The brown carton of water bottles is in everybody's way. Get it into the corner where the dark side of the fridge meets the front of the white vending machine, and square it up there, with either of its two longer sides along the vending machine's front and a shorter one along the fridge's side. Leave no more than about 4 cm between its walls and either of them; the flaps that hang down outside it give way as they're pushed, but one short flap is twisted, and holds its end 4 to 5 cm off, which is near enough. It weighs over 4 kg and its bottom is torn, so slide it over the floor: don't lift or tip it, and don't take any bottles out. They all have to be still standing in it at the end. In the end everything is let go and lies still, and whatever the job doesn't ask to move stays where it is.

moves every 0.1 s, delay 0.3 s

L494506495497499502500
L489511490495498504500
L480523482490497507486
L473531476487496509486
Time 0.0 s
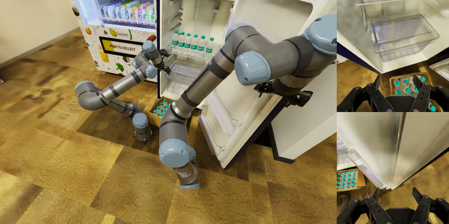C548 R600596348531588535576498436087 L496667509533586538577499436087

L468541471485495511470
L465549468483494512470
L464557467482494513467
L463563466482494513472
L463569466482494513479
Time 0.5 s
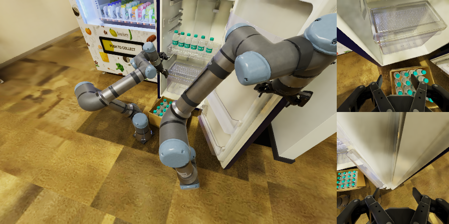C548 R600596348531588535576498436087 L490674504525592530579498439076

L462575466482494513485
L465573468483495512493
L468570471485495511500
L474560476488496509500
L479550480490497507500
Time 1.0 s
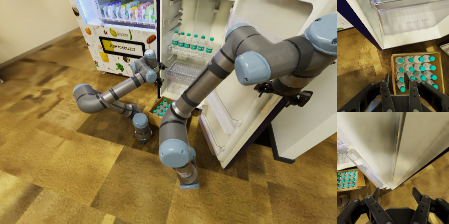C548 R600596348531588535576498436087 L479694494511599514583499444045

L486534487493498505500
L491522491496498503500
L495512495498499502500
L497506498
L498503499
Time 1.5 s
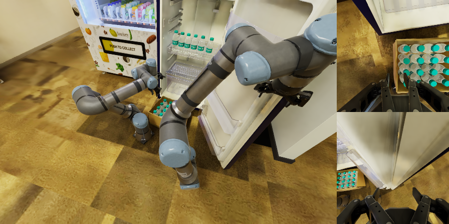C548 R600596348531588535576498436087 L472711487501600502585500447043

hold
hold
hold
hold
hold
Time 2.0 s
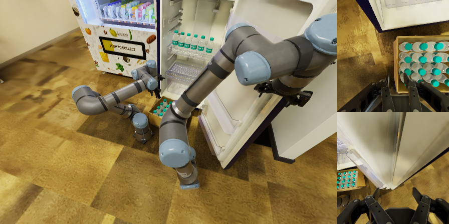C548 R600596348531588535576498436087 L471713486500600500585500448043

L500509500
L500518500
L500533500
L500545500
L500552500
L500554500
L500554500
L500553500
L501546499500500500494
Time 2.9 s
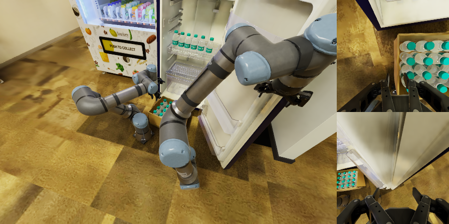C548 R600596348531588535576498436087 L471723486500600500585500448043

L502541499500500500494
L503530498500500500488
L503522498500500500488
L503513498500500500488
L502507499500500500490
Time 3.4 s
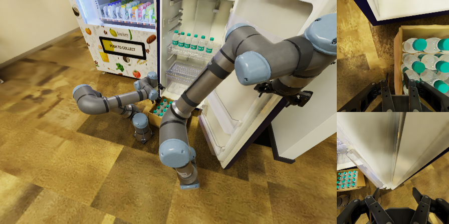C548 R600596348531588535576498436087 L471738486500600500585500448041

L502503500500500500468
L501500500500500500470
L501499500500500500472
L500498500500500500474
L499498501500500500484
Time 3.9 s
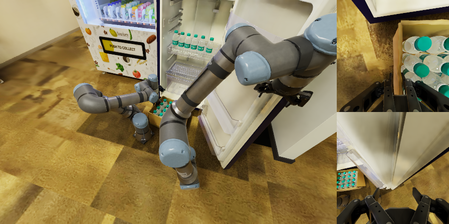C548 R600596348531588535576498436087 L471742486500600501585500448027

L500498500500500500488
L500498500500500500489
L500498500500500500489
L500498500
L500498500
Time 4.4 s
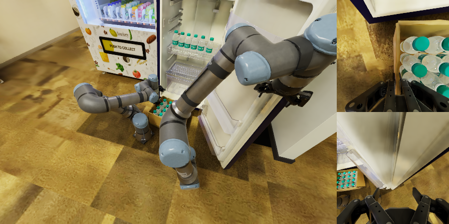C548 R600596348531588535576498436087 L472742485500600500585500448012

L500498500
L500498500
L499498501
L498498502
L494498505
L490498508
L486498511
L482498513
L480498515
L483498513500499500490
L483498513
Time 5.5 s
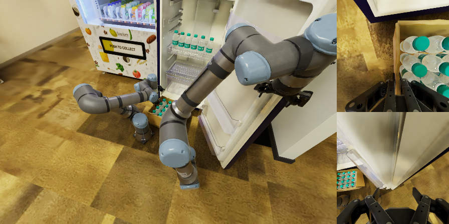C548 R600596348531588535576498436087 L470742486500600500585500448012

L482498513
L481498514
L483498512
L482498513501499501490
L482498513
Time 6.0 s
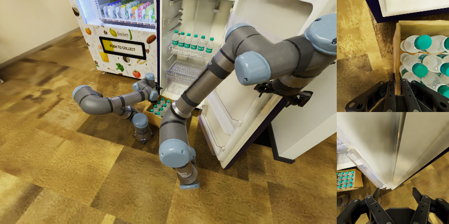C548 R600596348531588535576498436087 L465742489500600499585499448012

L480498514
L483498512
L479497515501499500490
L474497518
L471497520
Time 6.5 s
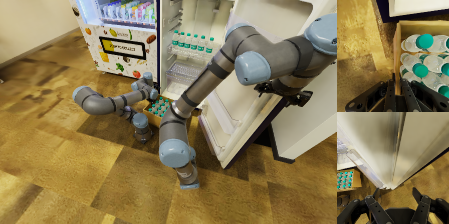C548 R600596348531588535576498436087 L461742492500600499586500449012

L478497515
L480497514501499500490
L481496514
L480496514
L483496513
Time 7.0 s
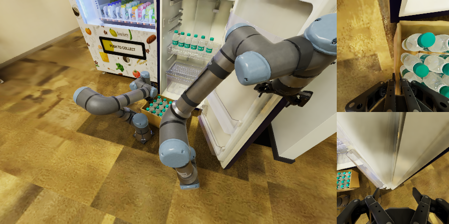C548 R600596348531588535576498436087 L454742496500600499586500449012

L482496513
L482496514501499500490
L481496514
L483497513
L482497513
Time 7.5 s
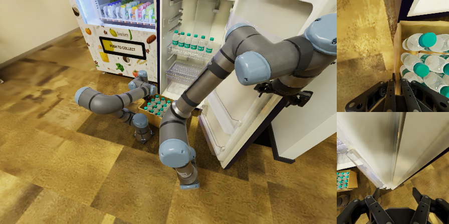C548 R600596348531588535576498436087 L449742499500600499586500449012

L482497513
L480497514
L483497512
L482497513501499500490
L481497513
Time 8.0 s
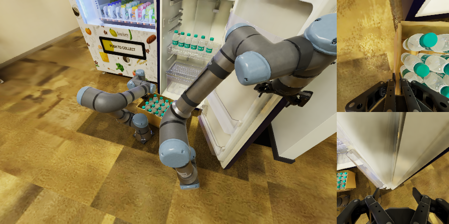C548 R600596348531588535576498436087 L444742502500600499587500450012

L479498514
L482498512
L481498512
L480497512501499500490
L477496514
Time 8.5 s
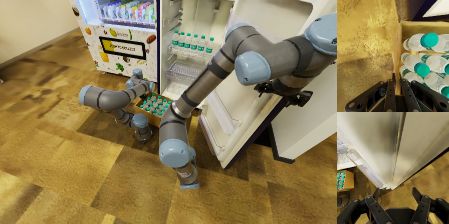C548 R600596348531588535576498436087 L439741505500600499587499450012

L476496514
L475495515
L477495514501498500490
L478496514
L481496513
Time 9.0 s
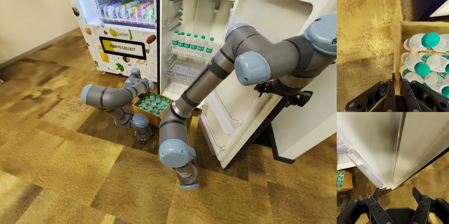C548 R600596348531588535576498436087 L434741508500600499587499451012

L481497513
L481497513
L479497513
L481497512
L480497512501499501490
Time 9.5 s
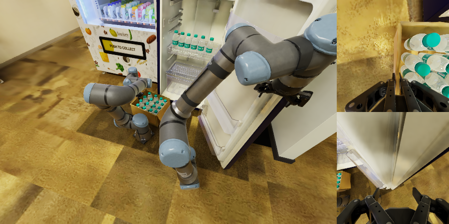C548 R600596348531588535576498436087 L428741511500600499588499452012

L479497512
L478496512
L481496511
L480496511501498500490
L479497511
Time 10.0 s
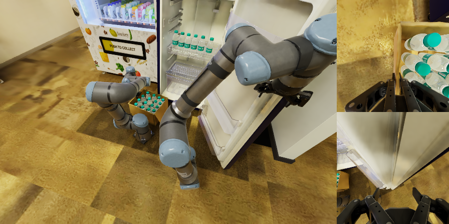C548 R600596348531588535576498436087 L423741514500600499588499452012

L478497512
L481497511
L480497511
L479498511501498501490
L477498511
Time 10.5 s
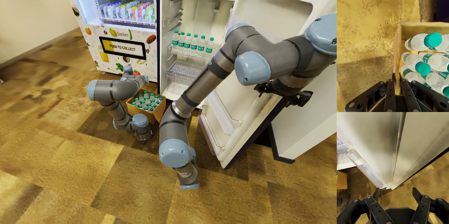C548 R600596348531588535576498436087 L418741516500600499589499454012

L478497510
L473497512
L471497513
L467496514501498501490
L468495514
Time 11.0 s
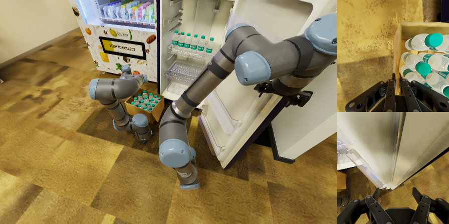C548 R600596348531588535576498436087 L414741518501600499589499454012

L463495516502497501490
L463494515502497501490
L469494513502498501490
L476494511
L477494511502498500490
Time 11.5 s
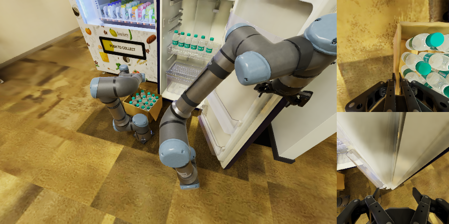C548 R600596348531588535576498436087 L408741520500600498589499455012

L478495511
L476496511
L480497510
L479497510501498501490
L478497509
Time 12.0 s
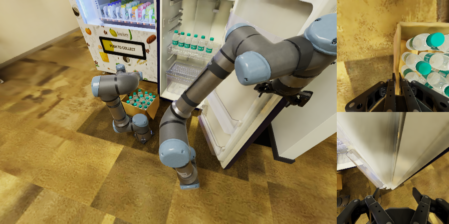C548 R600596348531588535576498436087 L400740523500600499590499457012

L477498509
L479498508
L479498508501498500490
L480498507
L481497506
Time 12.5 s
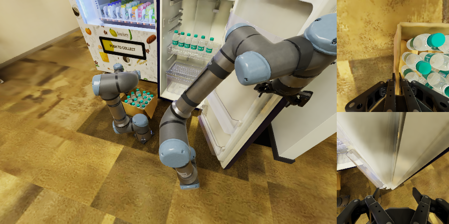C548 R600596348531588535576498436087 L395740525500600499591499459012

L482496506
L480496506501498501490
L479496507
L479495507
L483495506
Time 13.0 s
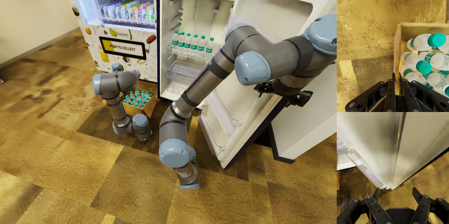C548 R600596348531588535576498436087 L391740526501600499591499459012

L486496506
L488496505
L489497505
L490497505
L490497505501499500490
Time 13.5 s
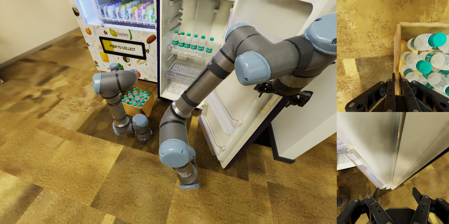C548 R600596348531588535576498436087 L386740527500600499592499461012

L490497504
L491497504
L490497504
L489497504
L489496504
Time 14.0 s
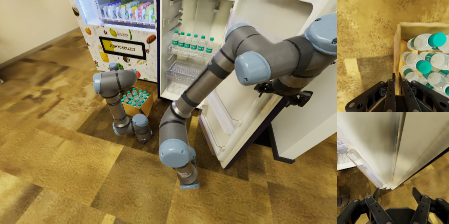C548 R600596348531588535576498436087 L385740528500600499592499461012

L490495504
L492495504
L492495504
L493495504
L493496504
L493496504501499501490
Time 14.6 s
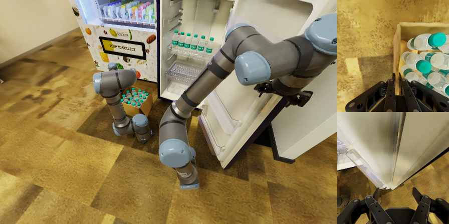C548 R600596348531588535576498436087 L383740528501600499592499461012

L493497504
L494497504
L495497504
L495497503
L496497503
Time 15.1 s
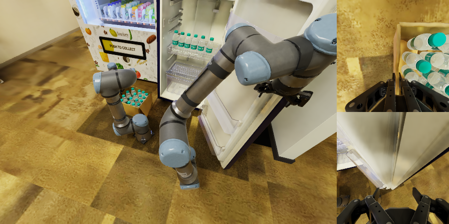C548 R600596348531588535576498436087 L382740528501600499592499462012

L500500500500500500490
hold
L501500500
L502500499
L502500499
L502500499
L502500499
L502500499
L502500499
L502500499
L502500499
L502500499
L502500499
L502500499
L502500499500500499515
L502500499500500499515
L502500499500500499515
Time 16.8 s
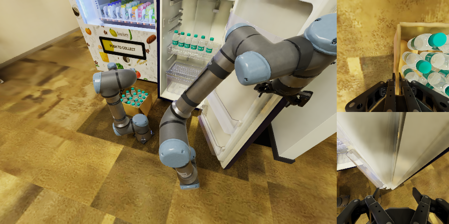C548 R600596348531588535576498436087 L381740529500600499592500462012

L502500499500500499515
L501499499500500500510
hold
hold
hold
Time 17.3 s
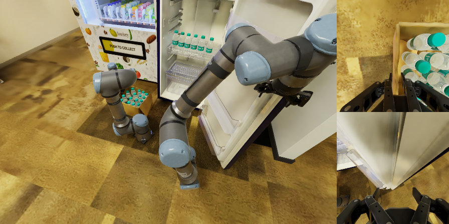C548 R600596348531588535576498436087 L382740528501600499592499462027

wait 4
L500494500
L500488500
L500475499
L501462498
L505452485502501499519
L508445473503501499519
L515444452506502498540
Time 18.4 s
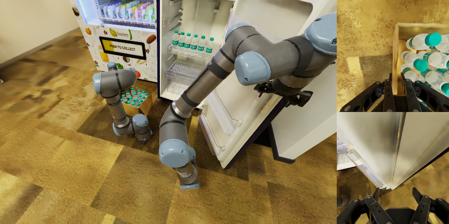C548 R600596348531588535576498436087 L382738528501600499592499462027

L520446435508502497540
L525455418510503496540
L529465407510503495540
L530477403511503495531
L531488403511503496521
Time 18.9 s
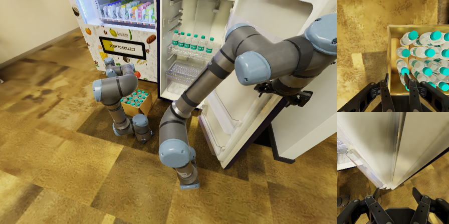C548 R600596348531588535576498436087 L385722518502600503592499461051

L528498414510503496514
L524505424509503497505
L518508443506502497500
L514509458505501498500
L509507474503501499500
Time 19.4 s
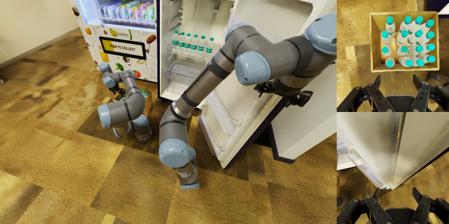C548 R600596348531588535576498436087 L393715490507599514591499458087

L505504485
L503502492
L501501496
L500501498
hold
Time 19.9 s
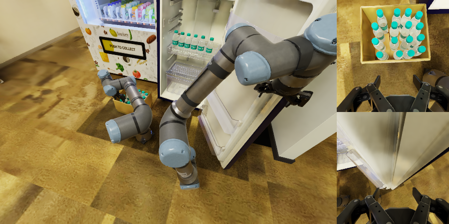C548 R600596348531588535576498436087 L397717478509598518590500456087

hold
hold
hold
hold
L501512502
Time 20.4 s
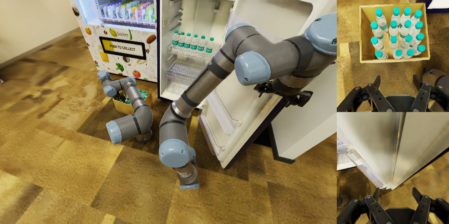C548 R600596348531588535576498436087 L397717477509598519590500456087

L502524503500499500500
L503542505500498500500
L503557507
L504565508500497500500
L504569508
L504562507
L504554506
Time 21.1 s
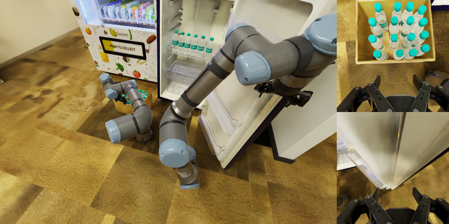C548 R600596348531588535576498436087 L398726478509598519590500457087

L503541504
L502530503
L501519502
L501511501
L500506501
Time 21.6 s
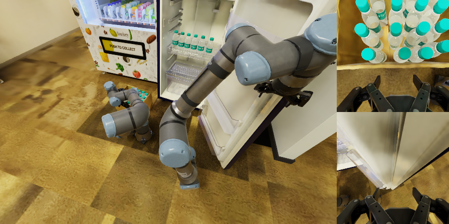C548 R600596348531588535576498436087 L399743480509598519591500459087

L500503501
hold
hold
hold
hold
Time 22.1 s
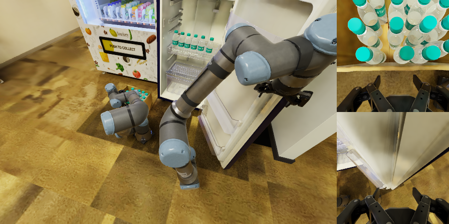C548 R600596348531588535576498436087 L399747480509598519591500459087

L502500503
L503499506
L504497508
L504495510
L504492511
L504490511
L505491512
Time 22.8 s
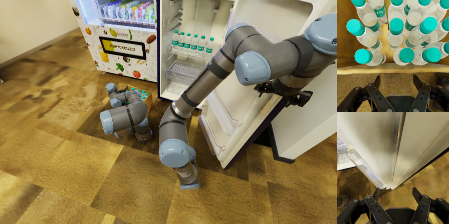C548 R600596348531588535576498436087 L399747481509598519591500459087

L505492514
L506494517500499500500
L508494522
L509493525
L509493525
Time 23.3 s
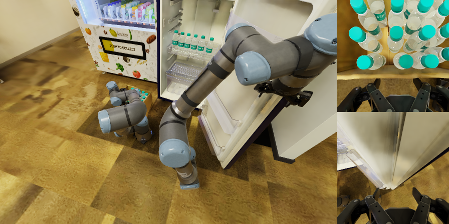C548 R600596348531588535576498436087 L401745484508598518591500459087

L510492528501498499500
L512492534
L514491539
L514490538
L516489544502498499500
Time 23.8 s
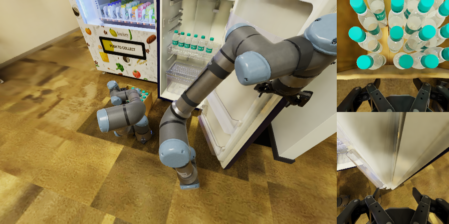C548 R600596348531588535576498436087 L401745485508598517591499459088

L517488547502498499500
L519488552502497499500
L518487550503498499500
L520487555502497499500
L521486555503498499500
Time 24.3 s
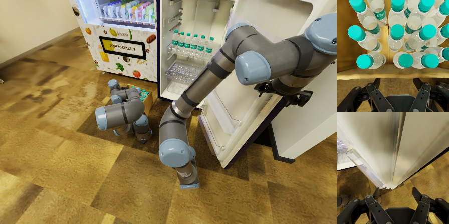C548 R600596348531588535576498436087 L402745487508598517592499460088

L523485560503497499500
L523485559504497499500
L523485560503497499500
L526485568503497499500
L524485561504498499500
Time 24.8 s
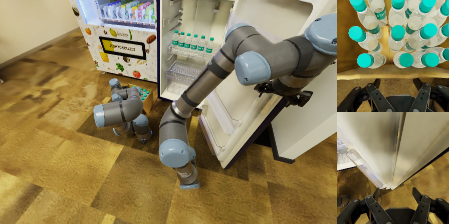C548 R600596348531588535576498436087 L403745490508598516592499461087

L521487554503498499500
L524486561503498499500
L522486556504498499500
L522486556503498499500
L519487548503498499500
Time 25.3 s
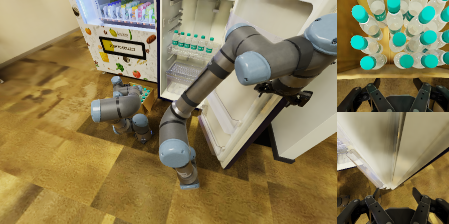C548 R600596348531588535576498436087 L406744497508598516593499462088

L522487554503498499500
L522486557504498499500
L524485562504498499500
L524485561504498499500
L525484566504498499500
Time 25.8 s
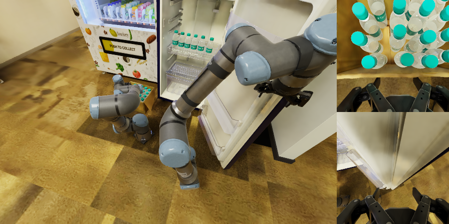C548 R600596348531588535576498436087 L407743501507598516593499463088

L522485556504498499500
L517489542503499499500
L518489544
L514489536
L513491534
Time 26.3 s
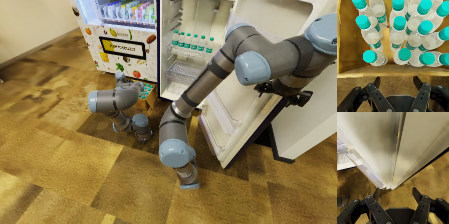C548 R600596348531588535576498436087 L411742510507598517593499464088

L515490539502499500500
L517489544
L517489545
L517488544503499499500
L518487547503499499500
